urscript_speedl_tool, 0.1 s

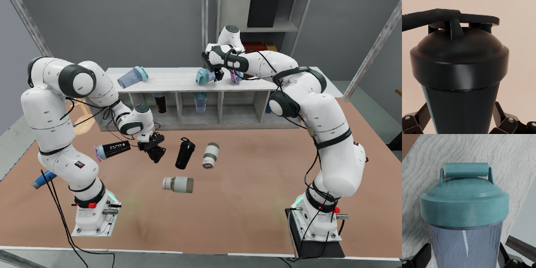R 60 599 1136, -25 89 39, -49 -46 74, 89. L -331 934 820, -9 99 11, -77 0 -64, 85. Camera 967, -1 70 71, 100 1 0

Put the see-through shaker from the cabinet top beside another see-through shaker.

speedl(in_tool([0.000, 0.000, 0.000, 0.00, 0.00, 0.00]), a=5) # right
rq_move(1) # right
speedl(in_tool([0.000, 0.000, 0.000, 0.00, 0.00, 0.00]), a=5) # left
rq_move(10) # left
